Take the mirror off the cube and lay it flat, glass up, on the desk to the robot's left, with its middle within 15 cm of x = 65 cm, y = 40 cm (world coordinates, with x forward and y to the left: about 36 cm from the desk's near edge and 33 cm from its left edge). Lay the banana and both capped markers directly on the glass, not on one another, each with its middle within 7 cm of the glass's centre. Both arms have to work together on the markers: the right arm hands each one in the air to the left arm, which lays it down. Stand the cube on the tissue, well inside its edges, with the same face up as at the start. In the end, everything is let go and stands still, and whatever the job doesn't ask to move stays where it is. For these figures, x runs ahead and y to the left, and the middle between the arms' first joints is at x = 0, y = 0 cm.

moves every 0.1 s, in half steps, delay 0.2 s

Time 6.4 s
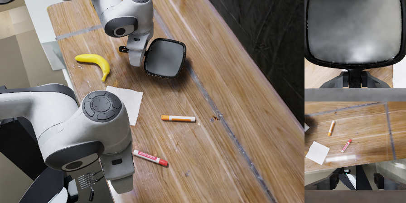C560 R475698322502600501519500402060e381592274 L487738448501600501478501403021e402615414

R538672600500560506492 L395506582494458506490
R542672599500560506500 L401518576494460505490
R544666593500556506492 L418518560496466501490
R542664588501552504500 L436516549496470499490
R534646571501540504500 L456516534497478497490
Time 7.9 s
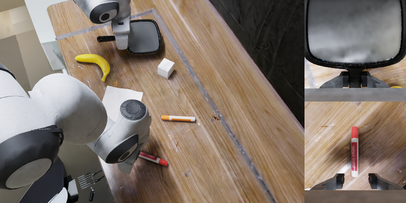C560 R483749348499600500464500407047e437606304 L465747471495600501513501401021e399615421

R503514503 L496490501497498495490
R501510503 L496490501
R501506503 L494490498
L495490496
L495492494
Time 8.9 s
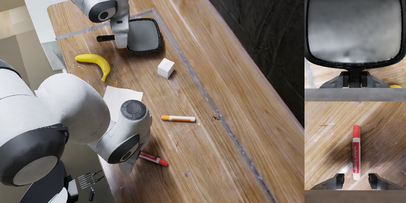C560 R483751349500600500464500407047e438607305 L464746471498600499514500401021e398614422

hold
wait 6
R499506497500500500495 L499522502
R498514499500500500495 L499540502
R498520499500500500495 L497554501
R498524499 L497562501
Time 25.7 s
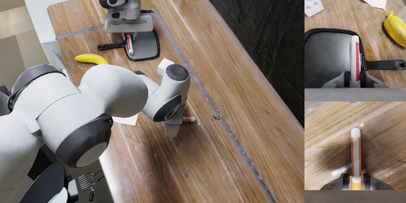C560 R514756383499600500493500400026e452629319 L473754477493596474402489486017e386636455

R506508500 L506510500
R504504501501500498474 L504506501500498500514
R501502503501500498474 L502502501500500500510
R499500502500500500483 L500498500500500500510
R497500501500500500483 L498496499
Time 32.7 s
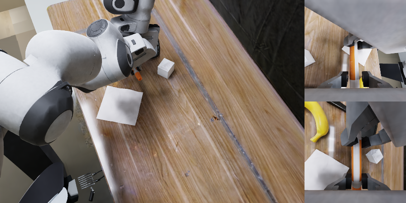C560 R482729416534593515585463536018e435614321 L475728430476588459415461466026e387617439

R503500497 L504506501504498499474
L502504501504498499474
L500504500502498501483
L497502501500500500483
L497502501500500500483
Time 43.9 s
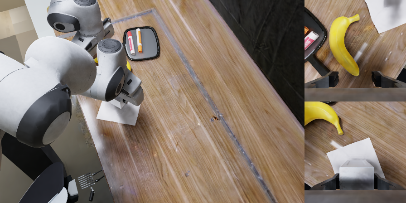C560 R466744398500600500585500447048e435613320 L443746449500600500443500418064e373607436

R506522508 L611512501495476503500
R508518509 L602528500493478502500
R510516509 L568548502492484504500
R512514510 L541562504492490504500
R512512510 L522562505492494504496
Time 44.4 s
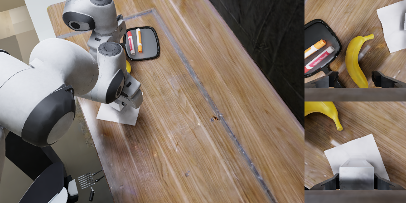C560 R464748397499600499585501447048e436615321 L459745448502600503454503411064e379610436

R512512510 L513556506495496503500
R510512509 L513544504
R510512509 L515536505498498499506
R510510509 L518528503
R510510509 L518524502
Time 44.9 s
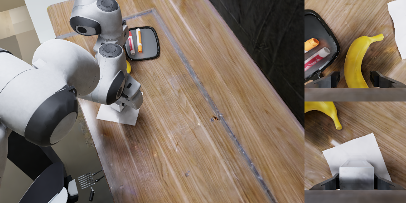C560 R464749397499600499584501447048e437616322 L460752449499600501456500410058e384615440

R512510510 L516522501
R512510510 L516522501
R510508509 L516520501497500497485
R510508509 L516518501497500497485
R510506509 L516516501497500497492
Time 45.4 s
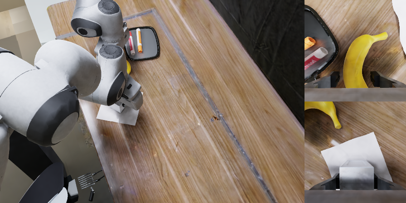C560 R465751397498600499584501446048e437617322 L460754449499600501456500410055e385617441

R510504509 L514514502497500497507
R508504509 L514514502
R504502508 L512512502
R501502504 L510510501
R499502502500500500524 L506506500498500499460
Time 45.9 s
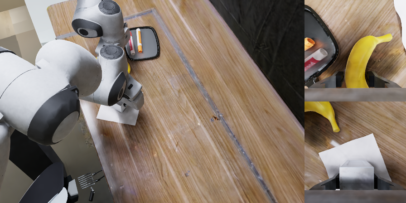C560 R466751398500600500584500446048e437617323 L461755449499600500456500410042e386618441

R501502498500500500524 L502502501500500500460
R499502497500500500524 L500498500500500500466
R499500497500500500507 L498498499499500502467
L498498499499500502468
L498498499499500502468
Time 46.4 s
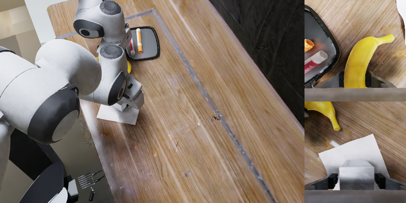C560 R466751398500600500585500447072e437617323 L462756449500600499456500410033e386620442

hold
R502474501 L498486499
R503448503 L498472499
R502406488 L498454499
R497370468 L496438499
R490360426 L491432503
R483364386496498505500 L484432505
R477390371496498505504 L478440504
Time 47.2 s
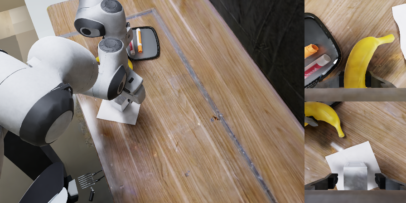C560 R468742400502600502584499446072e434613320 L464753449501600499457499410033e385618442

R473414372494498505500 L473448500
R472440395494498505505 L471456497
R470456415496498505500 L472462495
R473466433496496505500 L474464496
R475472444498496506500 L474464496
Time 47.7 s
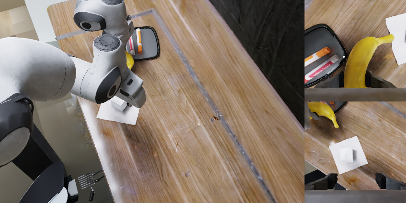C560 R468726385502600501584499445075e424600306 L465746450502600499457500410033e382614440

R480478456498498506500 L474470496e481470473
R482484465496498505500 L473474498
R482488471496498505500 L473480498
R482492476496498505500 L475482499
R484492476498498506500 L475484499
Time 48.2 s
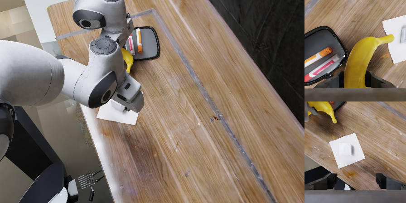C560 R467722380502600501584499446075e419597302 L465743449502600499457500410033e381612438

R484492476498498506500 L477484499
R488492479 L479484500
R492492485 L485486500
R494496492 L492492500
L496496499
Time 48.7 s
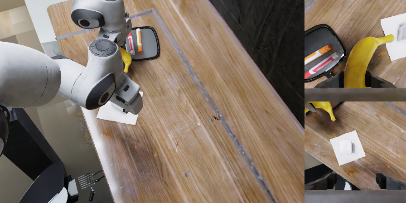C560 R465721377500600501584500446075e417596301 L462742449499600499456499410033e380611436

hold
R501502504 L503504499
R503502505 L504504499
R503502505 L504504499
R503502505 L504504499
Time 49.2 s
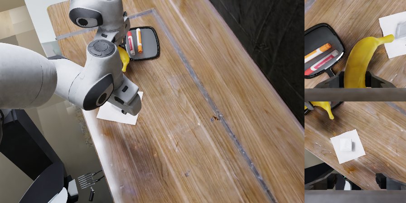C560 R465721376500600500585500447075e416595300 L461741449499600500456499410033e379610436

R503502505 L504504499
R503502505 L504504499
R503502505 L504504499
R503502505 L504504501
R503502505 L518504510498512499490
R503502505 L533502521498524499490
R503502505 L558498537498542499490
R501504503 L579496550497556501490
R501504503 L599496564497572501490
L613498573497582501490
L622502580499588502490
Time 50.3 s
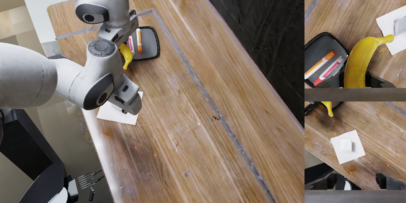C560 R465721376500600501584500447075e416595300 L468739453499600499438498422033e381613439

L626504581499590504490
L624514578499588504490
L623524576501586504490
L605550560501570503490
L588572546503554503490
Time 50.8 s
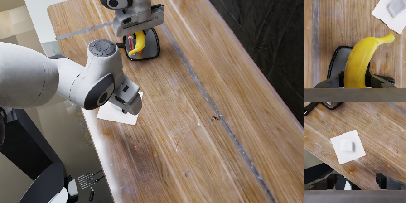C560 R465721377500600501584500446075e417596300 L488736468496600498404496471033e387627448

L561582527503534503490e563592507
L540584519506518502490
L527568513506510502490
L522552511508506500490
L522534511509504499490
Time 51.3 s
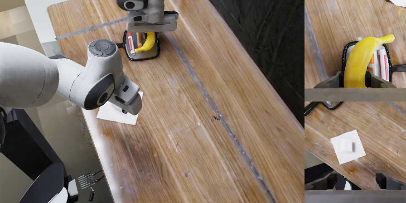C560 R465721377500600501584500446075e417596300 L496747472495600497400495492033e395640452

L520526510511504499490
L520522508511504497490
L519520508511504497490
L519520508511504497490
L519518508509504497490
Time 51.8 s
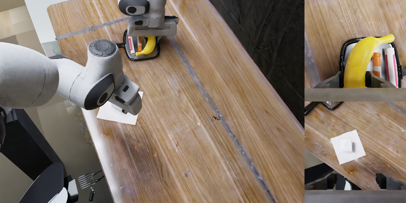C560 R465721377500600501584500446075e417596300 L496752472494600496401493492032e397645452

L520516508509504497490
L520512508509504497490
L521510507509504497490
L519508506509504497490
L519508506511504497525
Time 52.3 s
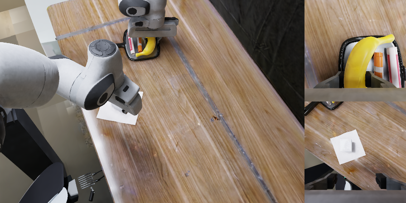C560 R465721377500600501584500446075e417596300 L496754473493600496401493492032e397646452

L515508505509504497525
L512506502507502498525
L506504502503498499506
hold
L497500503
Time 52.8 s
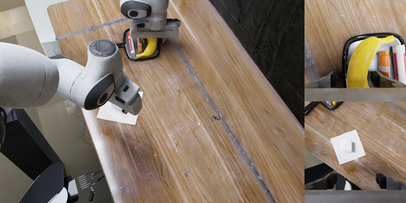C560 R465721377500600501584500446075e417596300 L499755473495600500400495495058e399647451

hold
hold
hold
L500476500
L504454501
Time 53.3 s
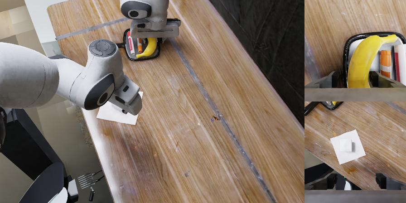C560 R465721377500600501584500446075e417596300 L499755474495600501400495494055e399647451

L495416503500500500505
L485382502498502499505
L456366505498502499512
L430364503497502501510
L416388499497502503512e427386486
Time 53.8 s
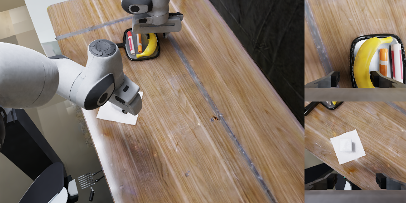C560 R465721377500600501584500446075e417596300 L502747475499600502400499493059e397644451

L411412495494504505506
L422438488494506506508
L436454482494506505500
L447464481495506503506
L455468482495506503500
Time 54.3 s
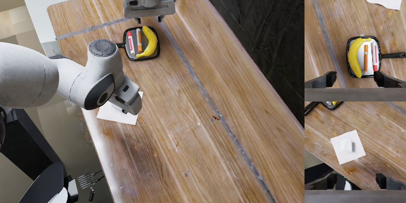C560 R465721377500600501584500446075e417596300 L493729479501600502400501491074e388630450

L464476482495506503500
L470482482495506503500
L474486482496504501500
L478488483496504501500
L478488483496504501500
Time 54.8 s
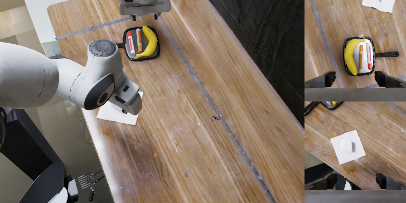C560 R465721377500600501584500446075e417596300 L490726479500600502400500492075e385626449

L481488488
L485490493
L492494498
hold
hold
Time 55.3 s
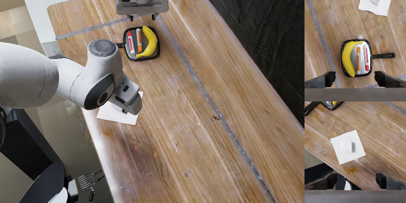C560 R465721377500600501584500446075e417596300 L487725477500600500400500494075e383624448

L504504499
L504504501
L506504502
L506502502
L506504502
L506504502
L506502502
L506502502
L506504502
L506502502
L506502502
L504502501
L504502501
hold
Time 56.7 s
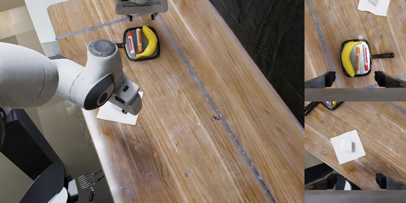C560 R465721377500600501585500447075e417596300 L487725477500600500400500494075e383623448

hold
hold
hold
hold
hold
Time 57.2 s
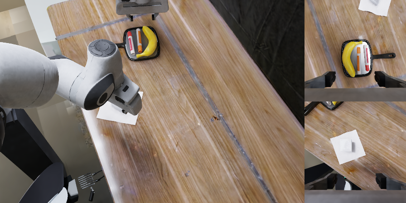C560 R465721377500600501584500446075e417596300 L488725477500600500400500494075e383624448

done
